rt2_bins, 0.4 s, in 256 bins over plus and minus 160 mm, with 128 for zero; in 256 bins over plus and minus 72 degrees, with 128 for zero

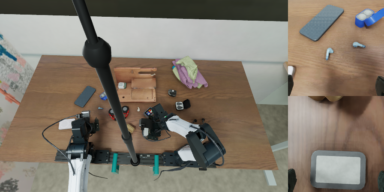R 161 -65 37, 2 47 -88, 100 -4 0, 90. L 185 285 110, 81 18 -55, 15 -98 -9, 91. Camera -152 -36 1001, 49 0 -87, 3 -100 1

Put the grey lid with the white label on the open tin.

0 128 130 119 128 128 128 1 128 128 128 128 128 128 0
